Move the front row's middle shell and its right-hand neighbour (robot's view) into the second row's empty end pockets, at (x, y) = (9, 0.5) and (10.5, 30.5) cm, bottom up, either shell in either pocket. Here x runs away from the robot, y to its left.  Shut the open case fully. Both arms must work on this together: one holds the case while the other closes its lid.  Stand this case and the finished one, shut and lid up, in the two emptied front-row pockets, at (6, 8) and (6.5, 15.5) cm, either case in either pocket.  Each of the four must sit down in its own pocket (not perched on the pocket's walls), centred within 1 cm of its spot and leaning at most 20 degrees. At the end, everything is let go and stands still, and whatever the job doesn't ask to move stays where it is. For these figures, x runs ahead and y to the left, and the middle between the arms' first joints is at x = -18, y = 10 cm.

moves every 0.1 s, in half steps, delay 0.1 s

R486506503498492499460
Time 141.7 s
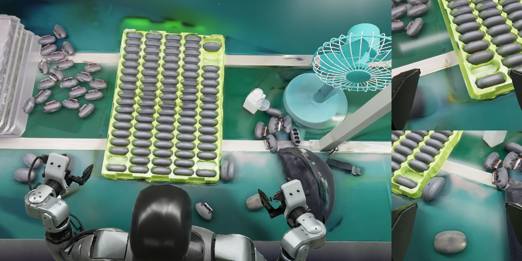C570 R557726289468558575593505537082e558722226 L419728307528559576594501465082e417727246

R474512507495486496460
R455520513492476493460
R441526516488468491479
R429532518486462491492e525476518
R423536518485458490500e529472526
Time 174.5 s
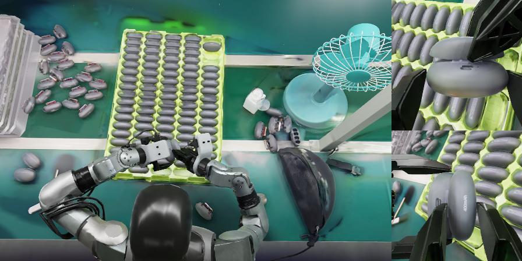C570 R488739318431548554569565532026e545732263 L484740317567566532524521405070e416701277

hold
hold
R500500500499498504490 L501500498501502498490
R500500500497498507490 L501500498500502494490
R500500500495496513490 L502500501503504486490
R500500500495494519490 L503500499505506481490
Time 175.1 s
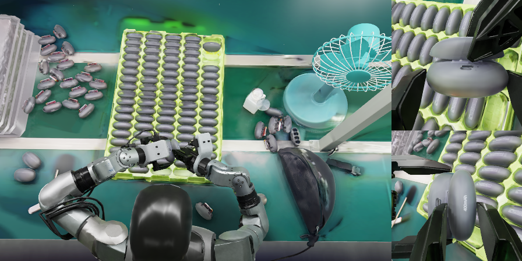C570 R488739318429546553567567531026e545732263 L483740317569565532525520405070e416702276

R500502500494494528490 L504500500507506475490
R500502500492492533490e491512484 L504500500510508472490
R500500500493492536490e488512487 L504498501511510470490
R500500500492492538490 L504496501511510470490
R498500499492492538490 L506498500511510470490
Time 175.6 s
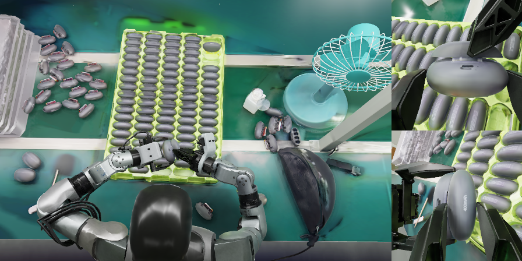C570 R488740318418533547550581530026e544734261 L484741318582548532525520405070e414706272

R498500499491490535490 L504498500509508469490
R496500499490490537490 L504498500509510469490
R494498498492490538490 L504496500509510469490
R494500498492490538490 L503498499509510469490
R493498497493490536490 L503498497509508469490
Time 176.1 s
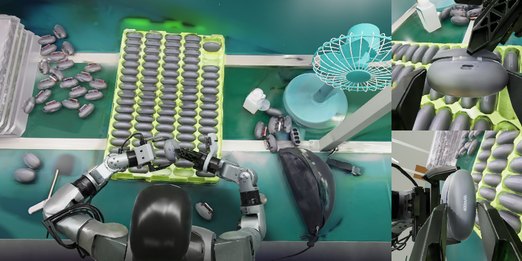C570 R488741318410512541524593526026e544734260 L485741318592526529524520405070e416714270

R493498497492490533490 L503498497511508470490
R493498495492492533490 L503498497510508472490
R493498495493492530490 L501498496509508476490
R491498495495492526490 L502498494505506481490
R491496495496492522490 L502498494504506482490
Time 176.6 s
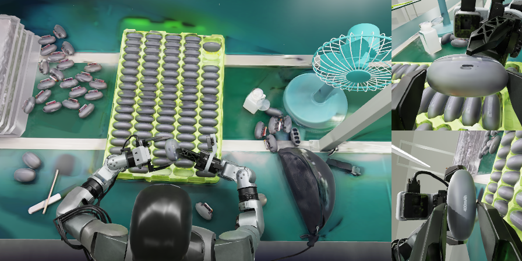C570 R488742318407495537503598522026e543734262 L486741318596506526524521405070e420722270

R491498495496494518490 L502498494503504486490e517526494
R493498495498496512490 L502498494502504490490
R493496495500496506490 L502496494
R494494498 L504496495
R493496495 L506498496
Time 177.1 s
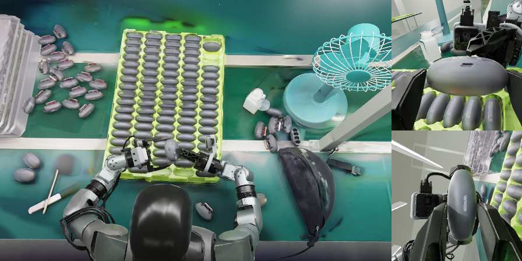C570 R487742318408486535492598519026e542733264 L486741318597498523523521405070e423726269

R495496496 L506498496
R495496496 L504500495
R495496496 L504500495
R497496497 L504500495
R496496499 L504500495500502500514
R496496499 L504500495500502500513
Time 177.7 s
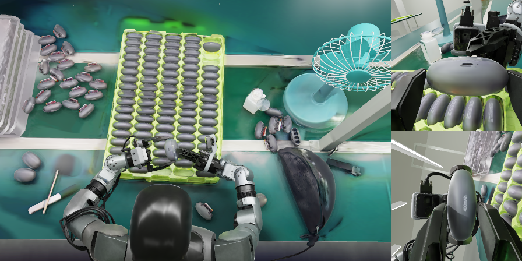C570 R487741318408485535492598519026e541733264 L486741318597497524524521405070e423726269

R498496499 L504500495500502500511
R505498504 L497502503
R505500504 L497502503
R505500504 L497502503
R505502504 L497502503
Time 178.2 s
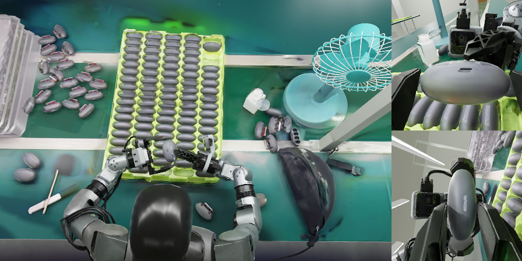C570 R486741317407485533491598519026e541733264 L487740317598496522522521405081e423727269

R504502501 L474502497
L448504489
L419496487486498503500
L404484488473496505500
R501504496510494491490 L424472493454496509500
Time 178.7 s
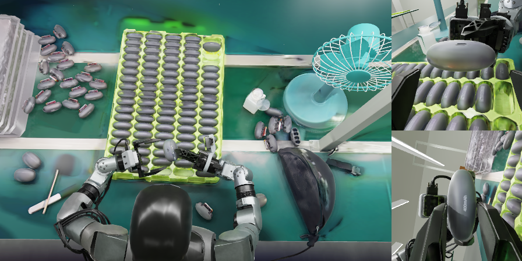C570 R486741318407485534491598520026e542733265 L476742315597502523522518404081e419723266

R503506493520488480490 L450466496443498509500
R503512486532478465490 L468466499438498511500
R501512479539472459490 L475470499438498511500
R501512479542470456490 L484478498450498507500e492462499
R502514477544470457490 L487486500460498504500e496478500
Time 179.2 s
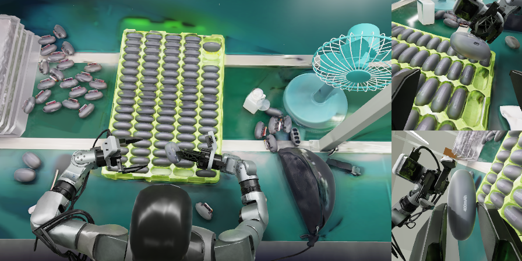C570 R488742316402499521507592538026e546729268 L465736315595522520524482405081e411707264

R503514480545470455490 L491490501478498501500
R505514481545470455490 L495492502491498501500
R504512482545470455490 L497494503
R506512483546470455490 L497494503
R508512484546470455490 L497494503
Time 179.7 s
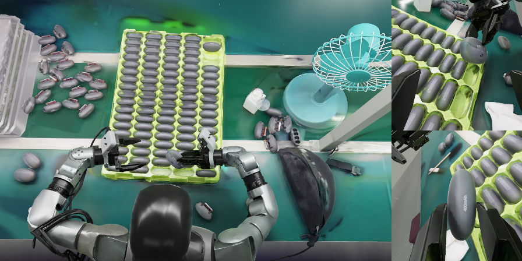C570 R490745312404528504523569569026e550723271 L464735315595526517525470408081e410704264

R507512486546472455490 L497494503
R509512488546472455490 L499496502
R511514489546472455490
R512514490547472454490
R512514492547474454490
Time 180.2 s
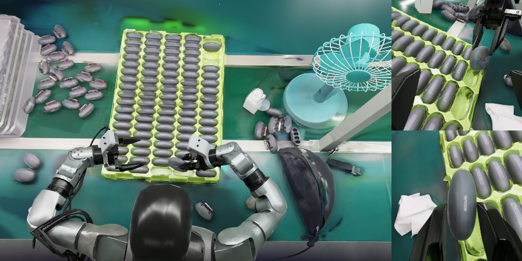C570 R492747308419558498521534592026e554717274 L463734315595525518526470408081e410704264

R513516494547474454490e500484511
R515520495545476455490e498486512
R513526500537482465490
R509530503528488476490
R507522509516496487490
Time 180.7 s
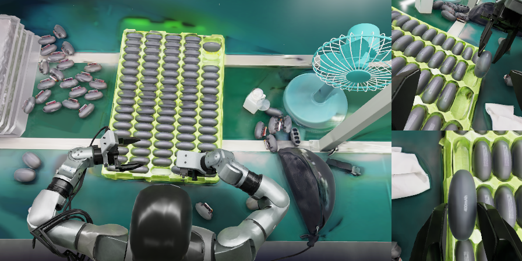C570 R493752305439580503507501600026e554713276 L463734315595526518526470408081e410704264

R505508510511498493490
R505502510505500498490
R502498511507502498490
R503498514504502500490
R504498512505504498490
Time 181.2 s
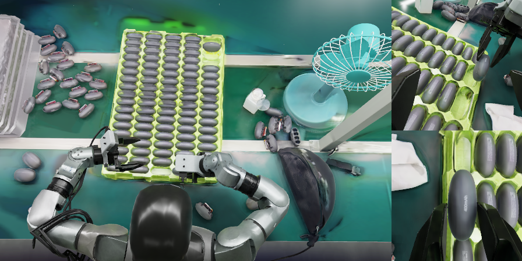C570 R494754305442582505505497600026e554713276 L463734315595526518526470408081e410704264

R503498510
R502496507
R498496506
R499496504
hold
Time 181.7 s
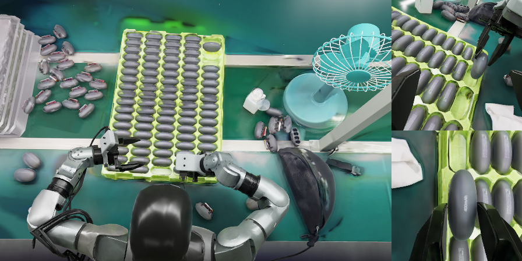C570 R494754306443582507506496600026e554713276 L463734315595526518526470408081e410704264

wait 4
R500508500502498501490
R499516502504496501490
R497524501504496500490
R501532498
R500532496
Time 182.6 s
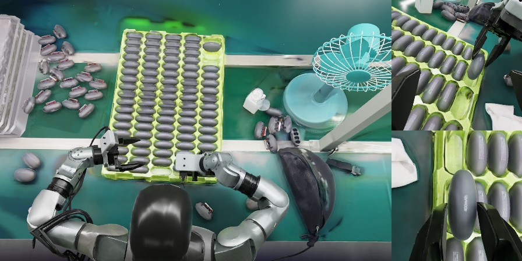C570 R494755307442581509505492600026e554714276 L463734315595526518526470408081e410704264

R502532494
R502528494
R502526494
R500522494
R500518494
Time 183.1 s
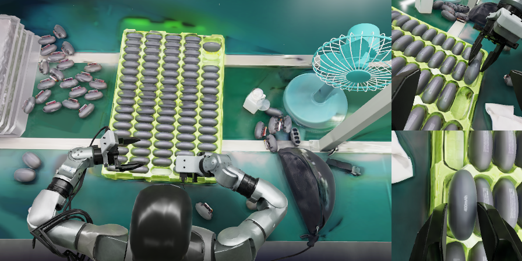C570 R494760307443581509504491600026e554716275 L463734315595526518526470408081e410704264

R502516494
R501512496
R503510497
R503510497
R503508497
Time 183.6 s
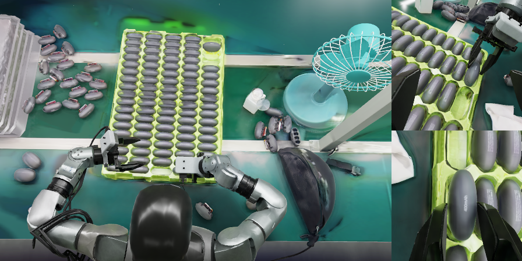C570 R493761307442581509504492600026e553716275 L463734315595526518526470408081e410704264

R503508497
R503506497
R503504499
R503504499
R503504499
R503504499
R503504499
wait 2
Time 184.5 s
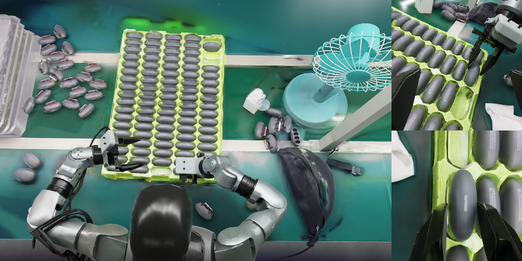C570 R494763306443582508504492600026e553717274 L463734315595526518526470408081e410704264

hold
R498496499
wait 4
R498498499502498501540
R498498499502498501540
R497498501502498501540
R499500502502500501528
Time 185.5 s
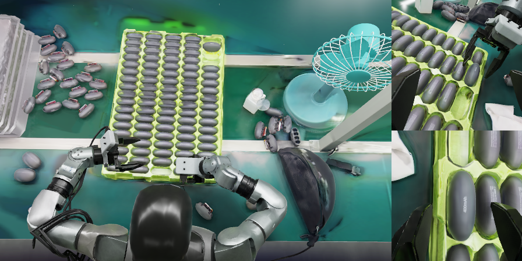C570 R494763306443582509504492600053e554717274 L463734315595526518526470408081e410704264

R500500500500500500514
R500500500500500500505
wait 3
R500494500
R500488500
R503464499
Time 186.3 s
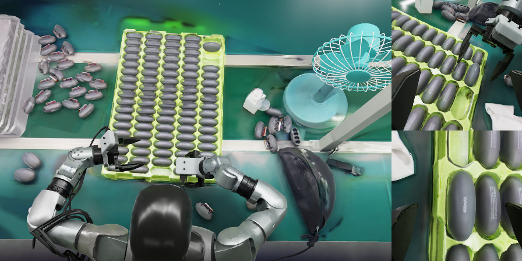C570 R494763306443582509504492600081e554717274 L463734315595526518526470408081e410704264

R505442498499502502500
R541446477498524506500
R576460458495542509500
R599470445494554511500
R598466449498556512500
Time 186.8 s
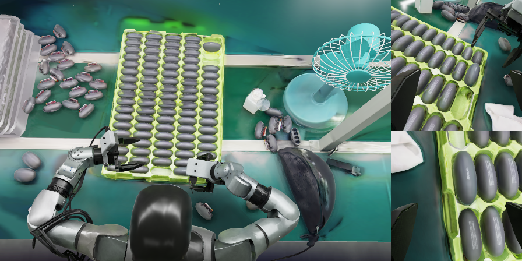C570 R505755301444581517522495597081e561713265 L463734315595526518526470408081e410704264

R599468452499558508500
R601470459502558505500
R602476461500558500500e501470370
R605484464498558495500e486476384
R609494464493556489500
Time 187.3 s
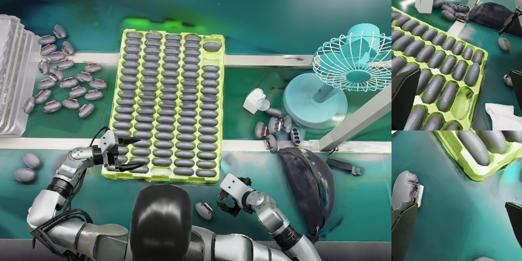C570 R527753288453582533561503579081e569706236 L463734315595526518526470408081e410704264

R613506455488556487500
R607512452486554486500
R606518450484552486500
R574528468486536491500
R544536484489524494500
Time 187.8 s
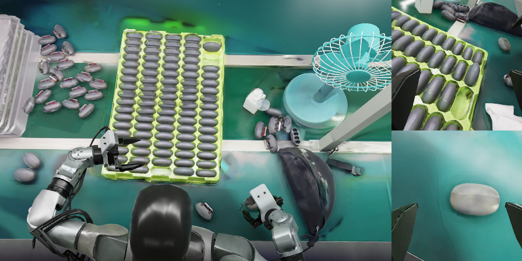C570 R551754278478588542589501545081e563703218 L463734315595526518526470408081e410704264

R519530490493512497500
R507522486492506499500
R503512486494504500500
R503510486494504500500
R502508488494502500500e503488499
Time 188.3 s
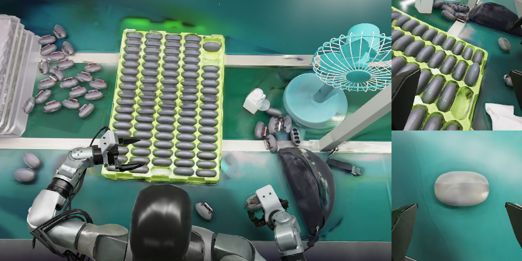C570 R555757278483590541592499539081e563704218 L463734315595526518526470408081e410704264

R500508489e503488499
R497506490
R500504494
R501502496
hold
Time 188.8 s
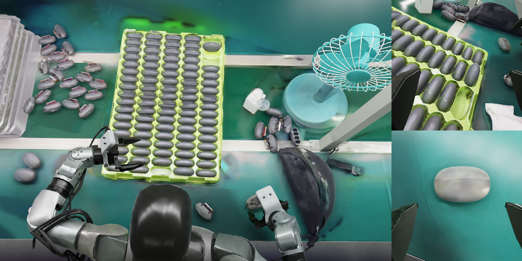C570 R555758277484590540592500538081e563703218 L463734315595526518526470408081e410704264

hold
hold
R499508504
R497516507
R495526513499498502500
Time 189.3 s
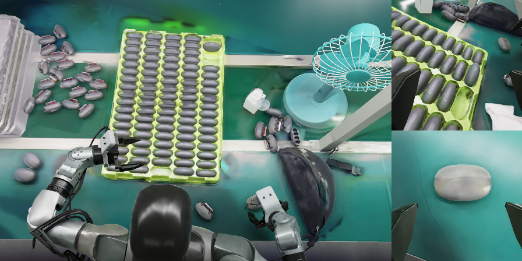C570 R555759276484591539593500538081e563703219 L463734315595526518526470408081e410704264

R496532518
R496536518
R494538515501498498500
R495534513
R496530511
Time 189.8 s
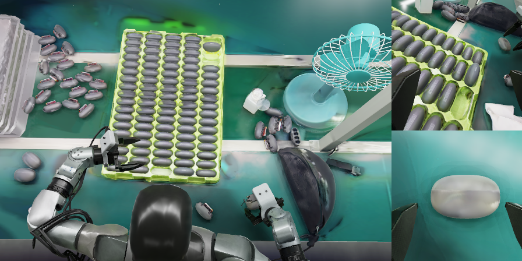C570 R554766280482591539592501539081e564707223 L463734315595526518526470408081e410704264

R497522509
R497518509
R497510507
R498504506
hold
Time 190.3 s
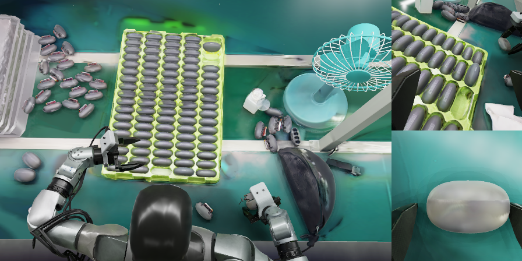C570 R553771281482591538592501539081e564710225 L463734315595526518526470408081e410704264

R500498506
R500498506
R500498506
R500498504
hold
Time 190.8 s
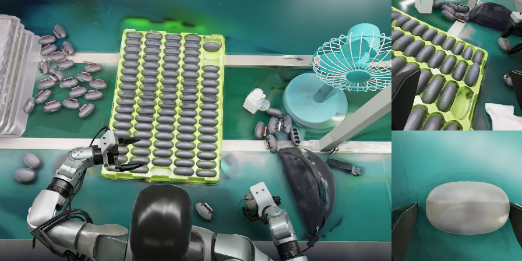C570 R553771281483591538592501539081e564710225 L463734315595526518526470408081e410704264

hold
R500498500500498500460 L500500500500500500465
R500500500500500500460 L500500500500500500465
R500500500500500500460 L500500500500500500478
R500500500498500499460
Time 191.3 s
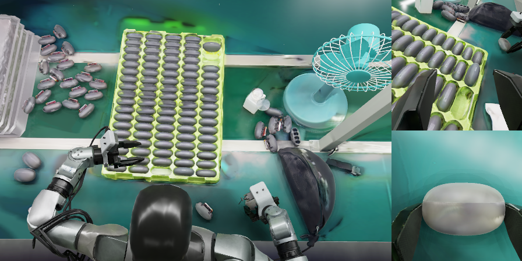C570 R553771282483591539592501540070e564710225 L463734315595526518526470408051e410704264

R500500500498500499460
hold
hold
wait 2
R498482499
R498464499
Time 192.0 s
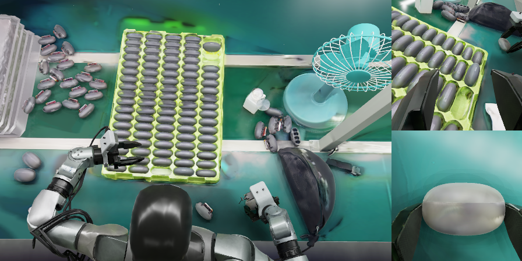C570 R553770281483591538592501539070e564710225 L463734315595526518526470408047e410704264

R477438521519492501490
R456426537532486499490
R430426555549480499490
R419432564556476499490
R413444568560474499490 L521500501498500499500
